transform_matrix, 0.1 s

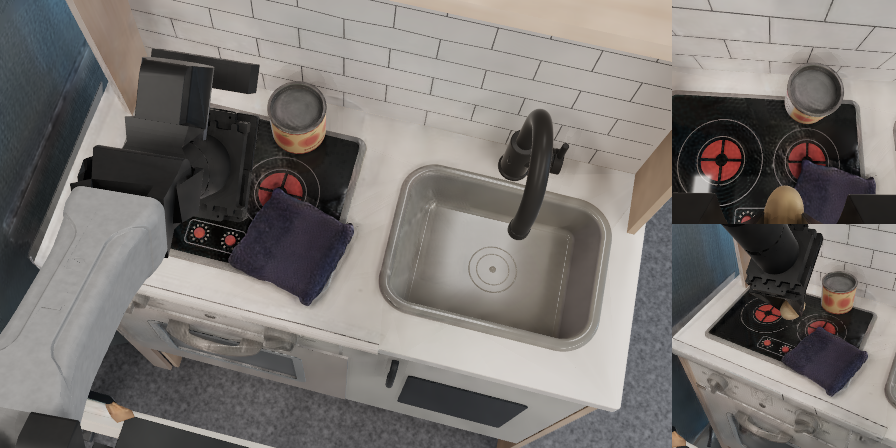R 351 11 81, 55 -6 -84, 2 -100 9, 27. Camera 61 -181 874, 34 9 -94, 25 -97 0
matrix: 0.838 0.023 0.545 0.351 0.067 -0.996 -0.061 0.011 0.541 0.088 -0.836 0.081; gripper: 0.027

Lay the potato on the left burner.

matrix: 0.819 -0.029 0.573 0.368 0.026 -0.996 -0.088 0.047 0.573 0.087 -0.815 0.080; gripper: 0.016
